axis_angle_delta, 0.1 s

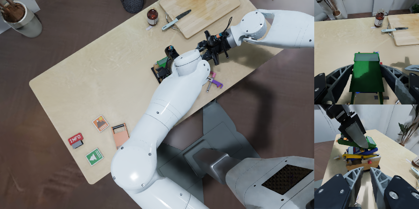R 507 -100 133, 23 77 -59, 96 -30 -1, 14. L 530 16 147, 46 -2 -89, -5 -100 0, 66. Camera 304 207 903, 14 -9 -99, -52 -85 0

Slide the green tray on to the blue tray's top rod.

right position: 0.0 0.0 0.0; rotation: 0.49 -0.53 0.69 0.1; gripper: 1.4
left position: -0.1 -0.2 0.0; rotation: 0.69 0.71 0.15 0.1; gripper: 6.2
